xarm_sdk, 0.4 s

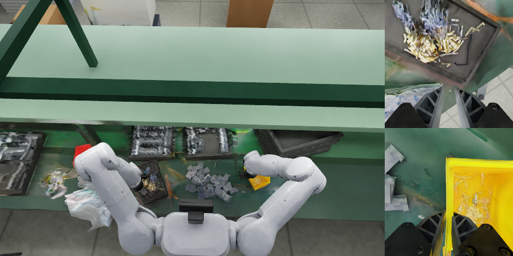R 359 -301 79, 5 -11 -99, 44 -89 12, 4. L 247 317 104, 0 1 -100, -63 -78 0, 15. Camera -103 -2 1382, 52 3 -86, 4 -100 -1
right.set_servo_cartesian([359.2, -300.6, 79.4, 173.1, 0.2, 26.1])
right.set_gripper_position(42)
left.set_servo_cartesian([247.1, 317.0, 104.4, -179.8, 0.3, -39.0])
left.set_gripper_position(158)

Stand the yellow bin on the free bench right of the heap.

right.set_servo_cartesian([352.9, -305.6, 77.4, 173.4, 0.0, 24.9])
right.set_gripper_position(0)
left.set_servo_cartesian([247.3, 316.9, 104.3, -179.7, 0.3, -39.0])
left.set_gripper_position(166)
